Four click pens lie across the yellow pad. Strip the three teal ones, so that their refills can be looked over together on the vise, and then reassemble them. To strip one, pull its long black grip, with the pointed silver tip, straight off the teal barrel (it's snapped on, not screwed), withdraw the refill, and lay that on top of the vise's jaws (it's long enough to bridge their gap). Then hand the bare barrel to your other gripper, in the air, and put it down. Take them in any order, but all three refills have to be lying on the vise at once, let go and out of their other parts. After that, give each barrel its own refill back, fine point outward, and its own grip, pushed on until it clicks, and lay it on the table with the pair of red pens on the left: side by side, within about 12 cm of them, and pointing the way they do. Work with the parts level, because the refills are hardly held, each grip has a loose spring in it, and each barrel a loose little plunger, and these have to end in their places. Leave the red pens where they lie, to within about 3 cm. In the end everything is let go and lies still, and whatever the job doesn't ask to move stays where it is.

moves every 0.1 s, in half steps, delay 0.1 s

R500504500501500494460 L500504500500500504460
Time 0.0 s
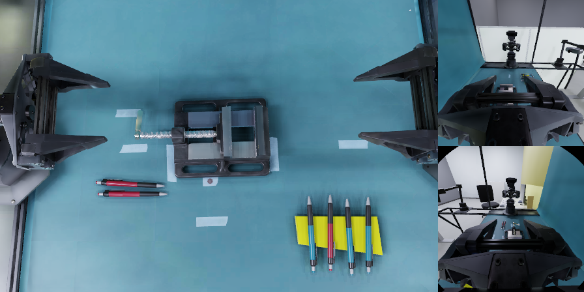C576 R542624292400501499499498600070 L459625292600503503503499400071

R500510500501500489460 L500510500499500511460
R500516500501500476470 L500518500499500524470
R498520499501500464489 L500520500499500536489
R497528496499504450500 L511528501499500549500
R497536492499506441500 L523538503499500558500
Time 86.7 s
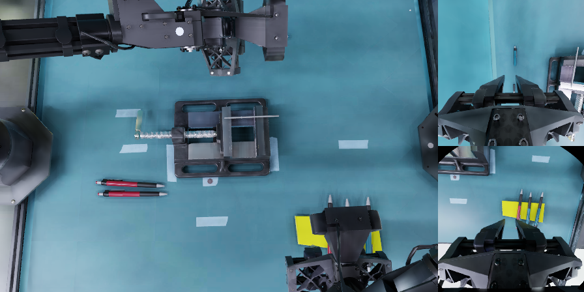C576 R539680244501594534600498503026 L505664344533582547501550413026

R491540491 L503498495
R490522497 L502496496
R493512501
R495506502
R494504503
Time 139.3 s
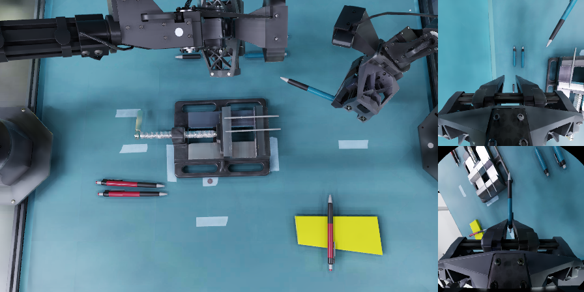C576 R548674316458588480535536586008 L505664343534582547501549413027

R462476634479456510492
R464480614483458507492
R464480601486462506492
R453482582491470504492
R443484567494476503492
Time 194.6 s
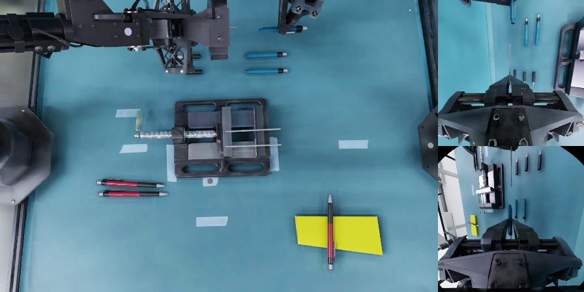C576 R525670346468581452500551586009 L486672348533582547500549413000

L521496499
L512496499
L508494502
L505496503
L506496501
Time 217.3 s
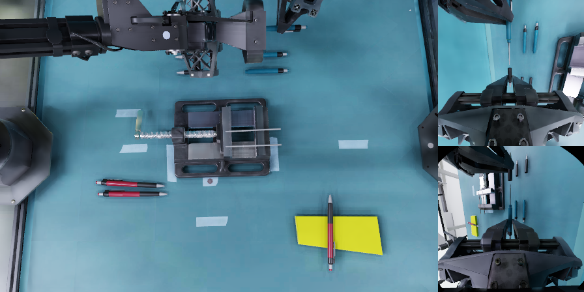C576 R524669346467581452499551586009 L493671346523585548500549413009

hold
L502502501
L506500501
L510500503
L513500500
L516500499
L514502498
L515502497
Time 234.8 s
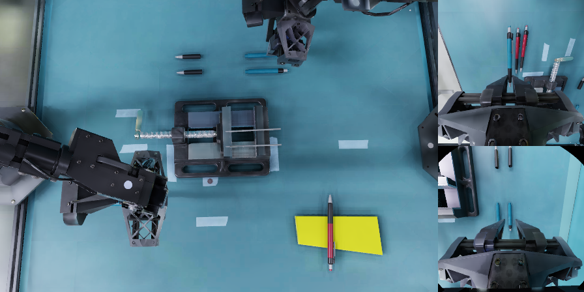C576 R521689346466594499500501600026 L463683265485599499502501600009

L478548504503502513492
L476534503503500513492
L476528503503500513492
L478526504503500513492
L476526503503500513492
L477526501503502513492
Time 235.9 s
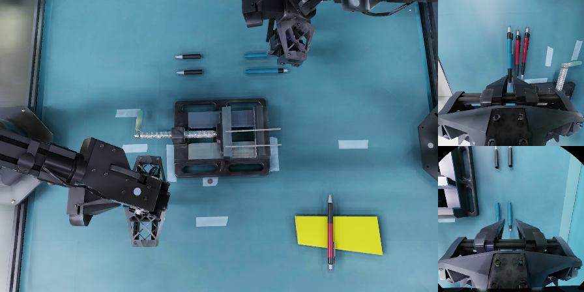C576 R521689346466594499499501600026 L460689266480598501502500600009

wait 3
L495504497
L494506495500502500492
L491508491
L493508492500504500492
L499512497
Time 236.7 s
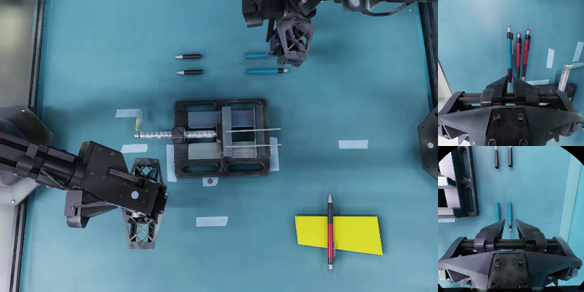C576 R521689346466594499499501600026 L458690265479598501504499600009

L501514498
L502512501
L503512499
L502514501
L502514501
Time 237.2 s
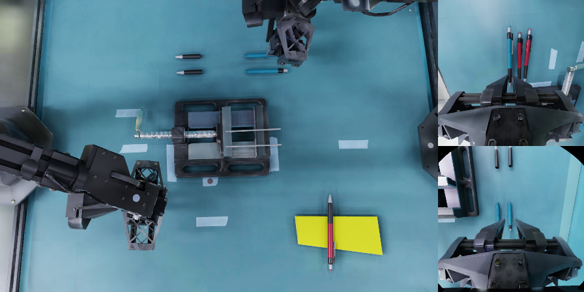C576 R521689346466594499500501600026 L458693265479598502504499600009

L503514499
L503514499
L502512501
L502510501
L503508499
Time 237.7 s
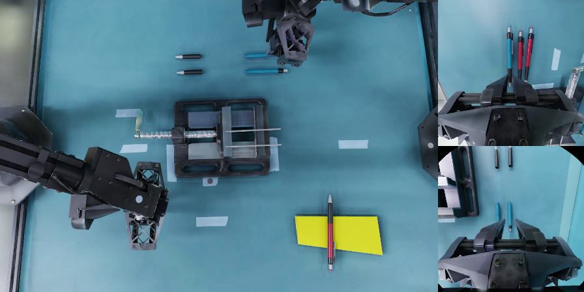C576 R521689346466594499500501600026 L458696265479598502504499600009

L503510499
L503510499
L500510500
L500510500
L503510499
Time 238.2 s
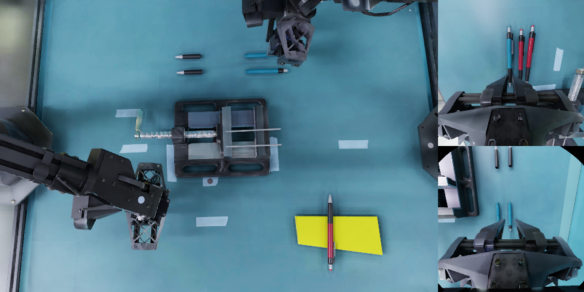C576 R521689346466594499500501600026 L458698265479598502504499600009

L500500500
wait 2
L500498500
L502494501
L502494501
L502492501
L502492501
L504492502
L504494500
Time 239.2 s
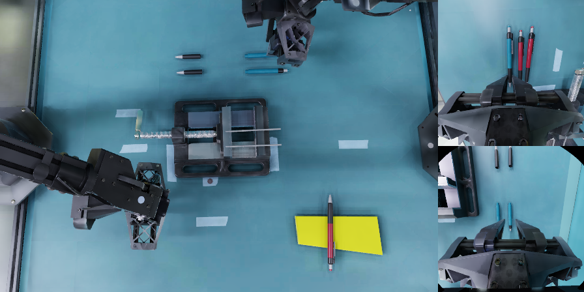C576 R521689346466594499500501600026 L458698265478598502504499600009

L504492500
L504494500499500497514
L504492500499500497509
L504494502499500497506
L504496500
hold
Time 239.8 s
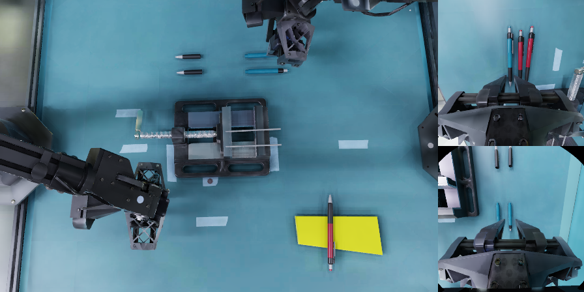C576 R521689346466594499500501600026 L458697265479598502505499600017

hold
L500488500
L502478501
L500454500500500500505
L503434499500500500505
L507420499500496500500
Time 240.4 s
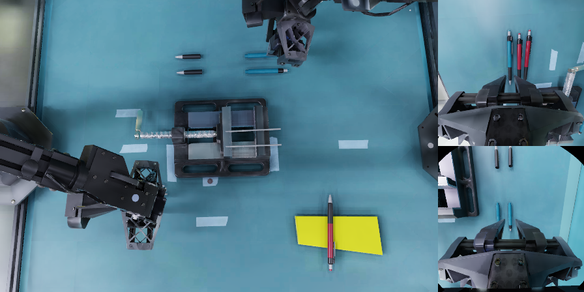C576 R521689346466594499500501600026 L457692265479598502505499600020

L511414501500492500500
L517420506501480498500
L521428511500472500500
L527452516500460500500
L531472518500454500500
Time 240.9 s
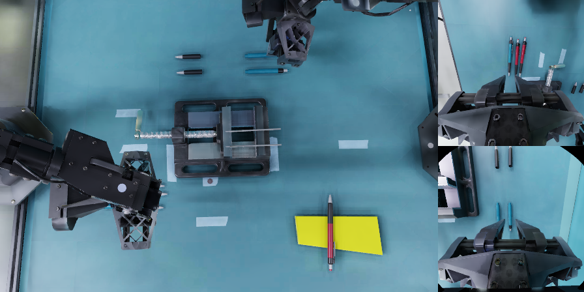C576 R521689346466594499500501600026 L459676266478597499491499600022

L538486522500444500500
L542494524497436501500
L548498529496424503500
L551502533496416503500
L557502534497412501500
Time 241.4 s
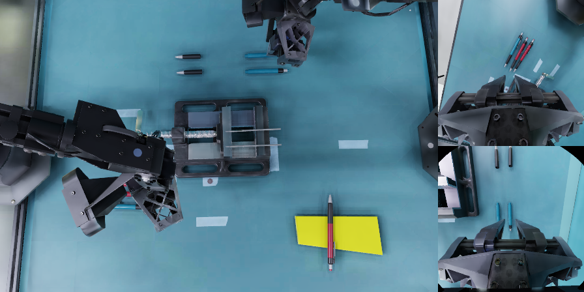C576 R521689346466594499499501600026 L465674271479597489449499586022

L558502537496408503500
L559500535495408502500
L560500536496408500500
L560500536496408498500
L560502536495408497500
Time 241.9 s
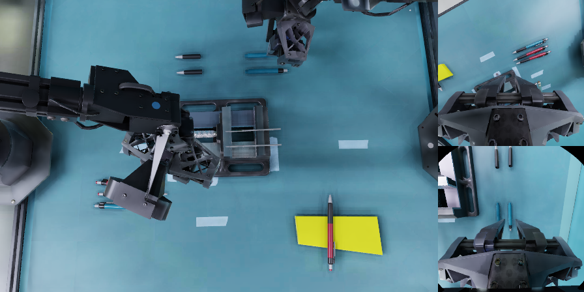C576 R521689346466594499499501600026 L476674279492597476404498526022

L561500538495408497500
L563500539495408497500
L563500539495408497500
L563498539496408495500
L564496542497408494500
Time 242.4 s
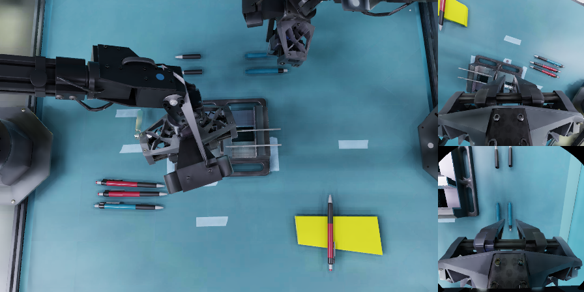C576 R521689346466594499499501600026 L485674286508596474407498463022

L566496543497408492500
L563496544497412492500
L561498543499414493500
L557498543501422494500
L554494539502430492500
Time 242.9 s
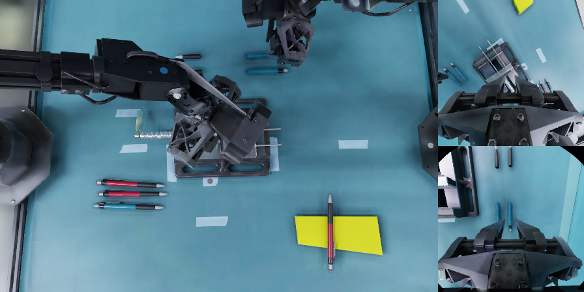C576 R521689346466594499499501600026 L497674294526595486458498409022

L549496532502442492500
L543500525502450492500
L539504520502460492500
L536512514501468494500
L529512508503480495500
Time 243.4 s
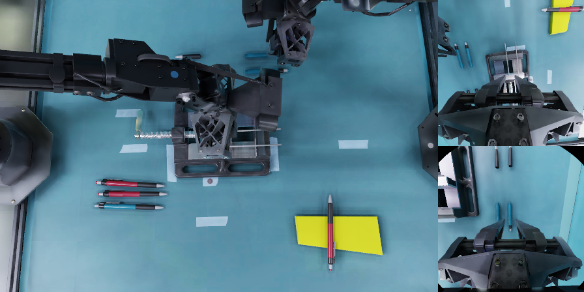C576 R521689346466594499499501600026 L502676300531595498496499400022

L525508504503486495500
L521500502501494494500
L518498500500496496500
L519494498
L519492498
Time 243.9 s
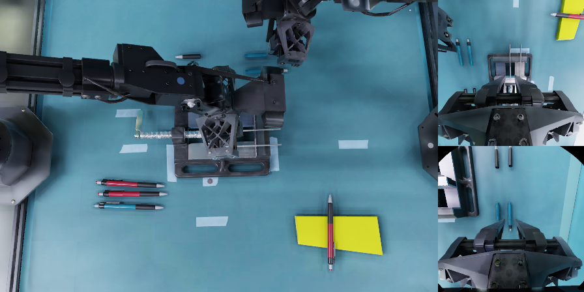C576 R521689346466594499499501600026 L503678301531595500501500400022

L518492500
L516494499
L512496499
L510496498
L505498498
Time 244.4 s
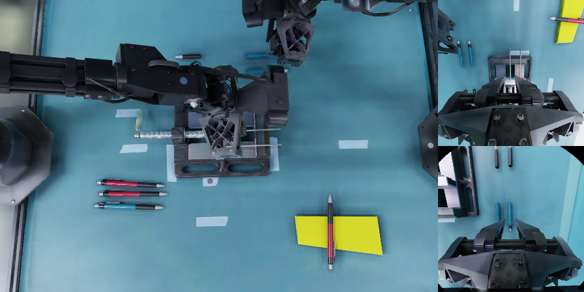C576 R521689346466594499499501600026 L505678301533595500502499400022

hold
hold
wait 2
R500502500 L498508499
R496500500502498501500 L500520500501500498500
R493508501 L497536501
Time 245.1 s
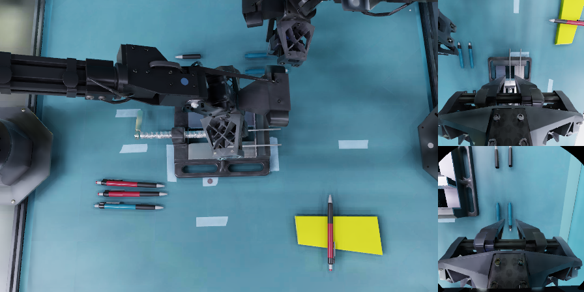C576 R521689346466594499500501600026 L506678301535594500502500400022

R493518501502496501500 L491552500
R494534499 L488550498
R495540497 L488544501
R496538498 L488530501
R502534496 L487520503
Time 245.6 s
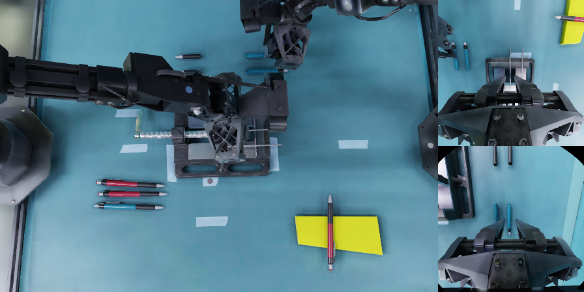C576 R520695347466594499498500600026 L507685301535594501502500400022

R500520496 L487514500
R500510496 L488510501
R503506495 L487510500
R503506495 L491508500
R502502496 L495504502
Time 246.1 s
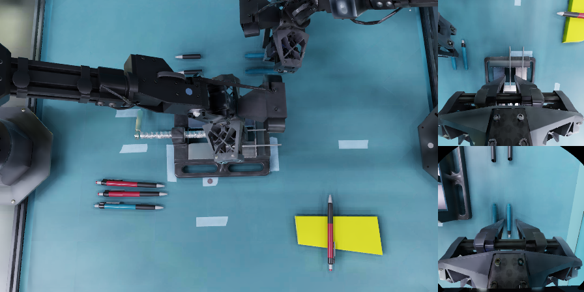C576 R520697347465594499498500600026 L506687301534594501502500400022

R502504496
R500504496
hold
R501500498500500500474 L500500500499502497478
R500500500500500500474 L499498502499500497478
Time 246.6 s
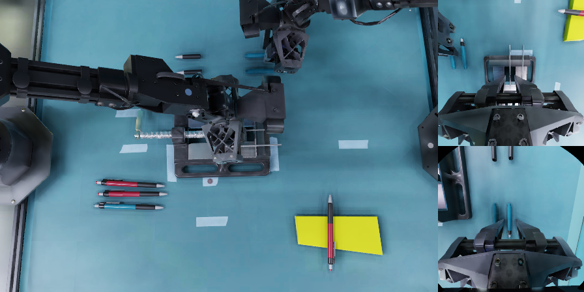C576 R520698346466594499498500600020 L505687300534594501502500400016

R502500501500500500486 L500498500500500500491
R504502502500500500491 L502496501
R504502502501500498491
R502502501501500498491
R502488501 L502484501
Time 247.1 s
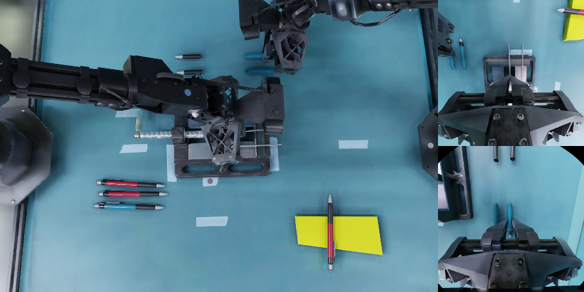C576 R519698346466594499497500600009 L505687300534594500502500400000

R503474504 L502470501
R504440505487502500492 L497454514504500497500
R506406505477504501492 L494434529507500495500
R503384515464506504492 L480436564519498494500
R504380518455506504492 L465448594527498496500
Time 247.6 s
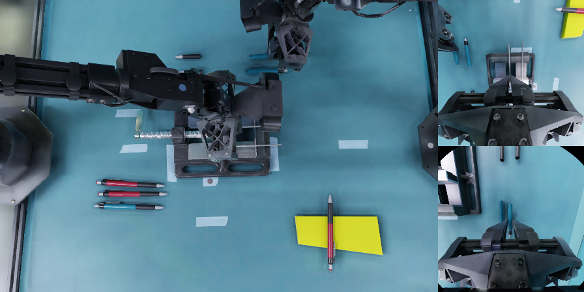C576 R522691344470594488497512599009 L503682302533594503500503400000

R507390517449504503492 L447464619535498498500
R507398513448504505492 L439472631539498498500
R504426509460502504492 L436474636539498498500
R504446509469502504492 L436476633539500498500
R498466508485502503492 L437478625538500497500
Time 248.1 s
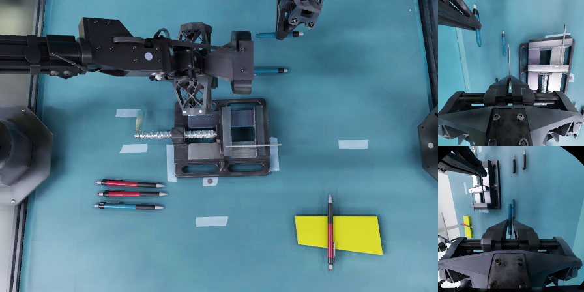C576 R525672345469583454500548588009 L490674330534589530500532405000

R495478509494502503492 L441478618537500499500
R493484510 L466484584528500499500
R493488510 L484490557519498498500
R495486509 L512494524510500498500
R494486511 L528500508
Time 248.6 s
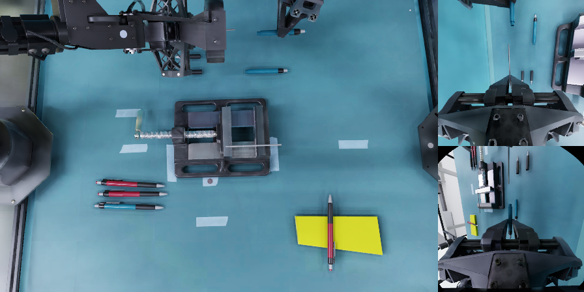C576 R524671345469582452499551586009 L484671347534582547500550413000

R496490507 L533502501
R497492505 L533502497
R498496504 L524500497
L517500498
L511502501
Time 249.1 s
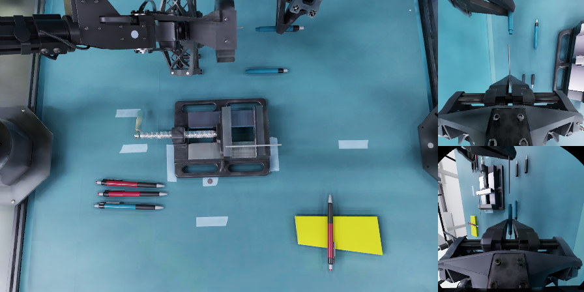C576 R524670346468582452499551586009 L488671347534581547500550413000

L509504500
L510500498
L510500498
L507500499
L505502498
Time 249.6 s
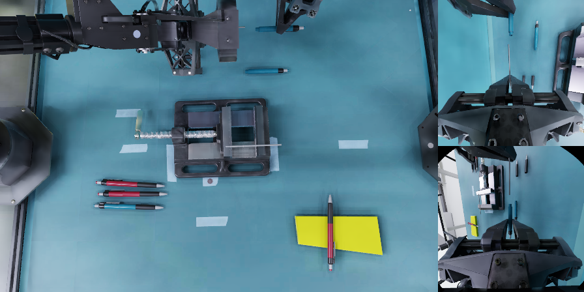C576 R524670346467582452499551586009 L488671347534581547500550413000

hold
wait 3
L503500499
L505502498499502502500
L507504499
L508504497500502504500
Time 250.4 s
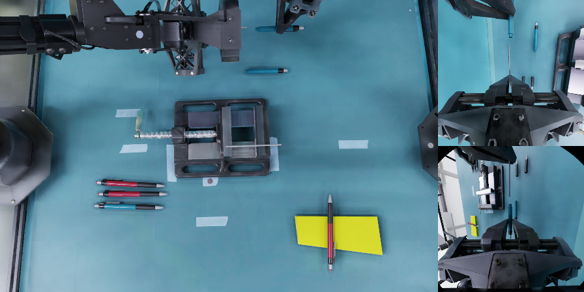C576 R524670346467582452499551586009 L489672347534581547501550413000

L508504497501502507500
L505504498499502506500
L504502497
L499502502
hold
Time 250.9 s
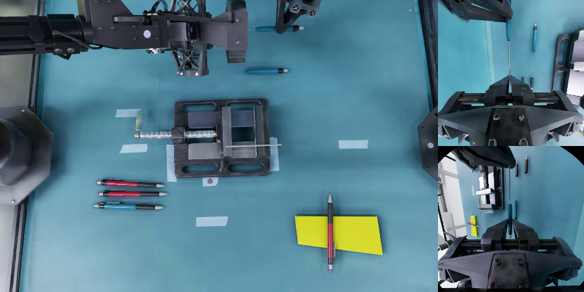C576 R524670346467582452499550586009 L491672347533582546499549413000

hold
hold
hold
L497502501
L500502500
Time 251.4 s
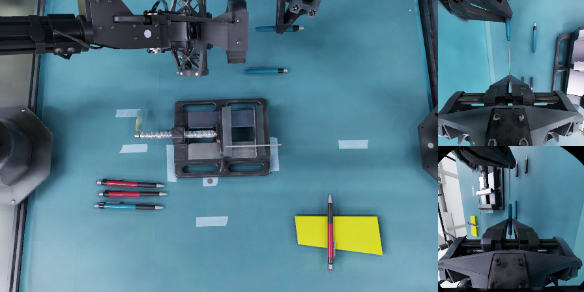C576 R524670346467582452499550586009 L491672347532583546498549413000

L502502501
L504500502
L504502502
hold
L503502499
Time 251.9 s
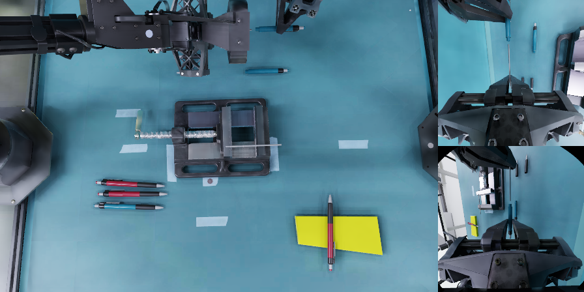C576 R524670346467582452499550586009 L491673347532583546498549413000

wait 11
L502500501
L504500500
L506502501
L510498503
L511500501
L512500499
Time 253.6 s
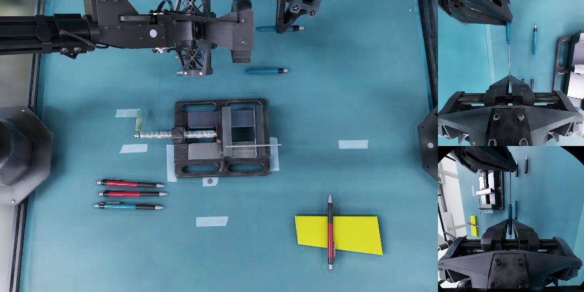C576 R524670346467582452499550586009 L493672347532583546498549413000

L512500499
L512500499
L512500499
L512500499
L513502500
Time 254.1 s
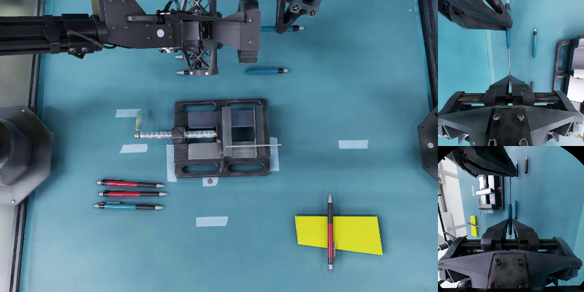C576 R524670346467582452499550586009 L496672347532583546498549413000

L515500501
L512500499
L512498502
L515500501
L515500501500502500500
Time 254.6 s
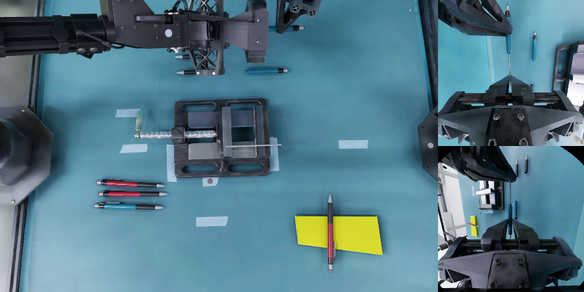C576 R524670346467582452499550586009 L499672347532583546498549413000

L515500501
L515498501
L513500500
L513498500
L516500499
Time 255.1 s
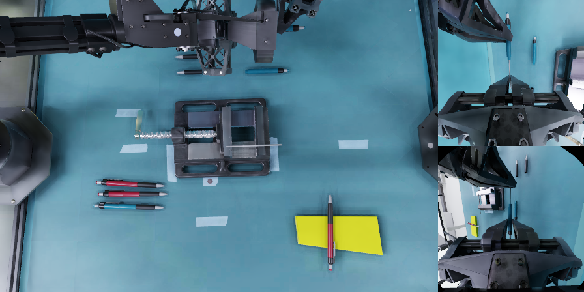C576 R524670346467582452500551586009 L502672347533583546497549413000

L516498499
L516498499
L514500498
L514500498
L514502498
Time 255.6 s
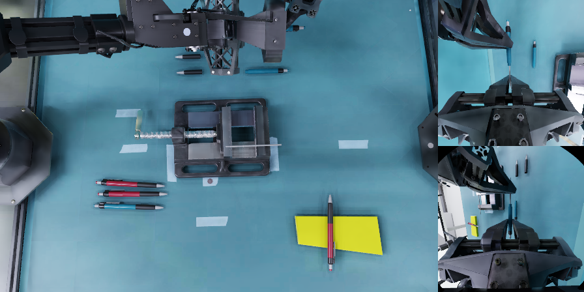C576 R524670346467582452500551586009 L506672347533583546497550413000

L514500498
L514500498
L509500500
hold
hold
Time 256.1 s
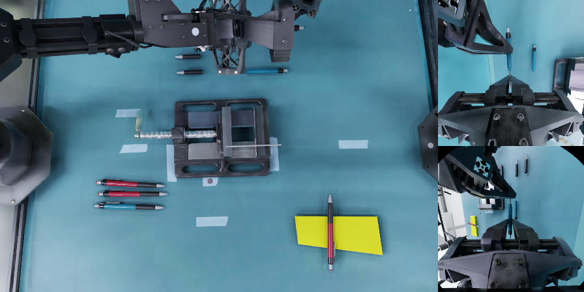C576 R524670346468582452500550586009 L508672348532583546497550413000

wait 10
L500500500501500503527
L498500499501500503527
L500498500500500500518
hold
hold
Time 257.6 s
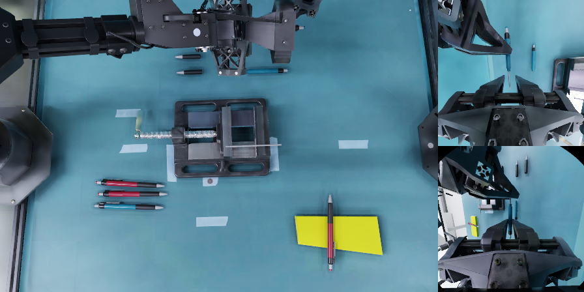C576 R524669346467581452500551586009 L508673347532583546497549413026

L498498504
hold
L495490497
L493482492
L488470485
L484456478
L462462478489500499500
L441470483478500500500
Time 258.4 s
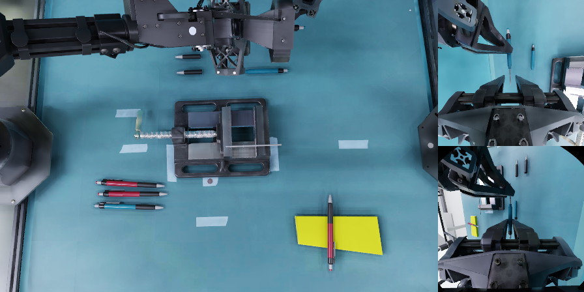C576 R524670346467581452500551586009 L507669345532583545497548413026

L408484500456496498500
L380498519441492496500
L369522527435488496500
L375540523436486494500
L416564506455488495500
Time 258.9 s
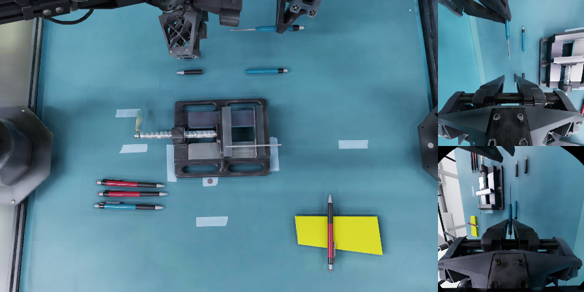C576 R524670346467582452500550586009 L486668346533593514496516401026

L454574498472490497500
L482584491488496498500
L489594490490498502500
L489580494494498503500
L488562496495498502500
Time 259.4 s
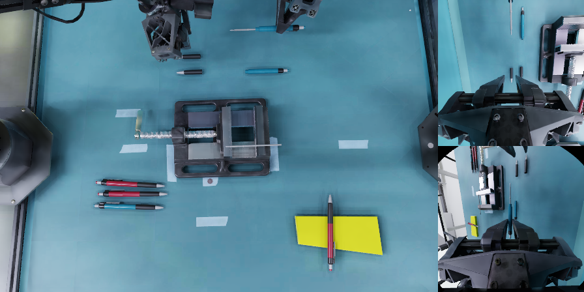C576 R524670346467582452500550586009 L480684347536593501499502400026

L486538497
L487524495496496503500
L488518498495496504500
L488516498495498504500
L488516496495498504500
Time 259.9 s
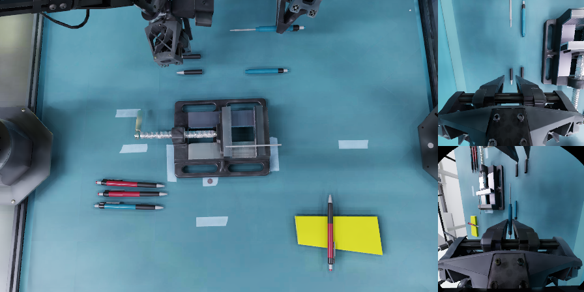C576 R524670346467582452500551586009 L479687347536593501499502400026

L489514499496496503500
L490512497
L492508498
L496504498
hold
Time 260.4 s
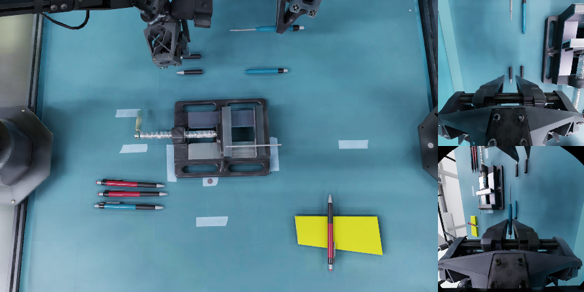C576 R524670346467582452500551586009 L478688346535594500500500400026

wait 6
L499508502500498500500
L497518501500496500500
L496534500500494500500
L497542501500492500500
L500540500
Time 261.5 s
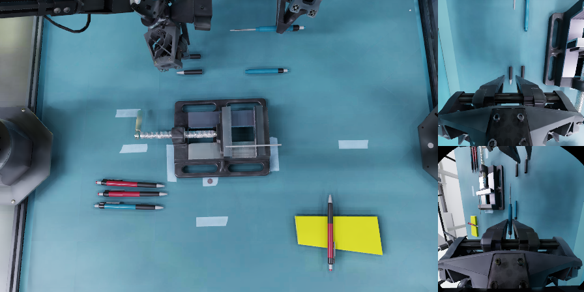C576 R524670346467582452500551586009 L478693347535594501503500400026

L499534497
L502520496
L502508496
L502502496
hold
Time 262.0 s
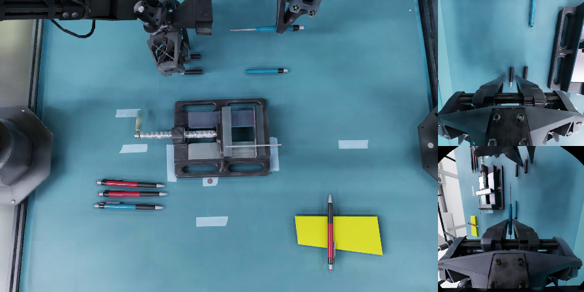C576 R524670346467582452500551586009 L478697347535594502507499400026

L500502496
L500502496
L502502496
L499502497
L501502498500502500474
L499502497499502502474
